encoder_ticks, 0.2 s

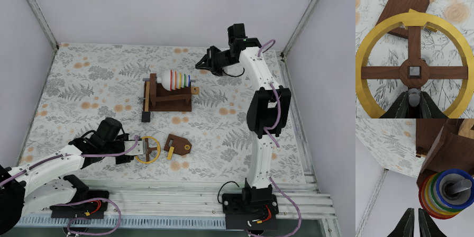R joints 8 125 118 -57 -47 98, 483 -113 193, 19 77 -61, -94 -3 -33, 6. L joints -36 59 22 -14 21 45, 175 103 66, 26 -64 -73, -96 -12 -24, 11. Camera -188 -18 956, 49 -2 -87, 1 -100 3
2138,3470,3391,1394,1517,3168,6,1636,2718,2299,1888,2290,2556,11

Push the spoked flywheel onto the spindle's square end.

2139,3555,3529,1142,1453,3181,0,1705,2778,2429,1772,2367,2429,0
